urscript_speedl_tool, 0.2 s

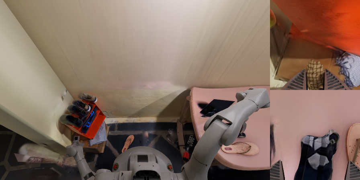R 690 839 403, 32 95 0, 15 -5 -99, 119. L -623 1376 453, -18 87 46, 98 14 13, 32. Camera 1655, -2 75 66, 100 3 0

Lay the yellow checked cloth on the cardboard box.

speedl(in_tool([0.000, 0.000, 0.000, 0.00, 0.00, 0.00]), a=5) # right
rq_move(0) # right
speedl(in_tool([-0.006, -0.038, 0.096, 0.00, -0.03, -0.03]), a=5) # left
rq_move(194) # left
